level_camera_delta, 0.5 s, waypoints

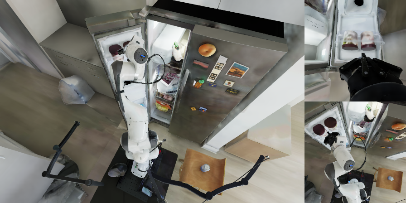R -176 634 806, -36 50 79, -91 0 -41, 1. Camera 2299, 0 85 53, 100 0 0

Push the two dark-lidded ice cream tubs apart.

R477537555486501495499
